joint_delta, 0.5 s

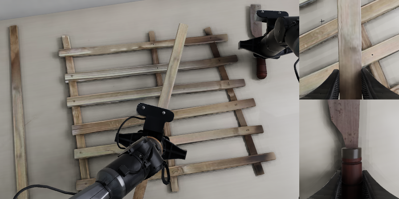R joints -11 131 -91 -3 42 6, 474 -404 16, 23 -7 -97, -28 -96 0, 23. L joints -56 111 -70 16 37 -43, 259 -32 85, 33 -16 -93, -44 -90 -1, 26. Camera 83 12 873, 34 -7 -94, -19 -98 0

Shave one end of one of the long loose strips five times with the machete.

R500505495500495501477 L501500500498501502474
